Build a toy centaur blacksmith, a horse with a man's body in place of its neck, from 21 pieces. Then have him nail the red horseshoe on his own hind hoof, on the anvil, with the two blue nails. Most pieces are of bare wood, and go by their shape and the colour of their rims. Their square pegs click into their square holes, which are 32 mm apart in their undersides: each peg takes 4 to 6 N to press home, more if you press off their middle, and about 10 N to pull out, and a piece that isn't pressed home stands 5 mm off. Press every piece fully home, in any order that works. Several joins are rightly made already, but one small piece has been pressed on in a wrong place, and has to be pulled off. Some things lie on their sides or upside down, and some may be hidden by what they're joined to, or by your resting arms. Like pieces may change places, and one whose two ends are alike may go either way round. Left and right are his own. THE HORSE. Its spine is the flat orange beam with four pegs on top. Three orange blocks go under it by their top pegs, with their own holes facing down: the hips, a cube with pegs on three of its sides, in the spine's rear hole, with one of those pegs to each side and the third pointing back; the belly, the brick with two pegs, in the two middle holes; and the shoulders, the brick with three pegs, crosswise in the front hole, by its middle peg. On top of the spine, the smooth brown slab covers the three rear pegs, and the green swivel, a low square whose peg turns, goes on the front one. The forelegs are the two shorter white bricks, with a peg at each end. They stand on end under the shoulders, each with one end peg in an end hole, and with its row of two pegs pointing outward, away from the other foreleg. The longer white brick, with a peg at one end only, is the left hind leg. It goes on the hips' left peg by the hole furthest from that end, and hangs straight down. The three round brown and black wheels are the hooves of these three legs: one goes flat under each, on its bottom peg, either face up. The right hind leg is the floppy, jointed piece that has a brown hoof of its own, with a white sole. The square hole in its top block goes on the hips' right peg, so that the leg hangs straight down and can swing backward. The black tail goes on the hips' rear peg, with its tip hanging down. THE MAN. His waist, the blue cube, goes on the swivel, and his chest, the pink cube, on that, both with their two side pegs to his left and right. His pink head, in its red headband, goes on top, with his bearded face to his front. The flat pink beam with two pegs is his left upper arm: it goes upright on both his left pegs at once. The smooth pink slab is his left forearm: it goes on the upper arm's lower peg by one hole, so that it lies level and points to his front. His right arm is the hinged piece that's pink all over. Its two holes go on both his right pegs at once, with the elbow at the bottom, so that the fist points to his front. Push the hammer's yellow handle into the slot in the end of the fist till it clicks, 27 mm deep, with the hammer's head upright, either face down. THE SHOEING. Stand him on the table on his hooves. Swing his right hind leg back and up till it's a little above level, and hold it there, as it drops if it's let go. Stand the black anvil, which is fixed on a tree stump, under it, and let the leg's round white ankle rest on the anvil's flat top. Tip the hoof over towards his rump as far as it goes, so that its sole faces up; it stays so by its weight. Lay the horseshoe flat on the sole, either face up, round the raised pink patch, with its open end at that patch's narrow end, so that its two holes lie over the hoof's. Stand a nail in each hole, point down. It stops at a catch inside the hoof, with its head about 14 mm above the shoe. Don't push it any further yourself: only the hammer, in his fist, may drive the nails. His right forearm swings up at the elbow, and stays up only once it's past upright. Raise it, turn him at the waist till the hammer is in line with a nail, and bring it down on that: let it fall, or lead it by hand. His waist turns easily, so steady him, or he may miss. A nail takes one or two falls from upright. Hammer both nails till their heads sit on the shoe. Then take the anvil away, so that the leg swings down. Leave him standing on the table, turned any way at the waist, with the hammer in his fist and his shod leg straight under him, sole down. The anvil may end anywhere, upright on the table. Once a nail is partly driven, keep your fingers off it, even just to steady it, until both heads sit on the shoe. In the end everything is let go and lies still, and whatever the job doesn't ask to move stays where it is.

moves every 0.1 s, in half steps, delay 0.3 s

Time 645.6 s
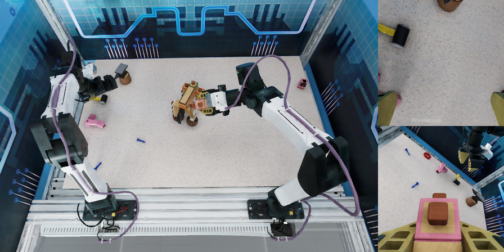C561 R501668367407537507484443581031 L409696402515589543592471527092

R501508497 L438558440450444496500
R502506499 L440558439448444497500
R502506499 L442556435448444497500
R502506499 L442556432448444497500
